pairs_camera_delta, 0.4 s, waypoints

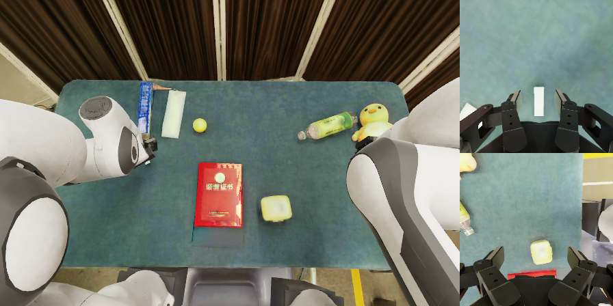R 284 66 561, -1 40 92, -11 91 -40, 85. L -291 18 839, -1 36 93, -84 50 -20, 45. Camera 850, 1 -38 -93

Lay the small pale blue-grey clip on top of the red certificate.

L: position x=-4 y=+12 z=+35 rotation rx=-1.2 ry=+0.0 rz=-0.3
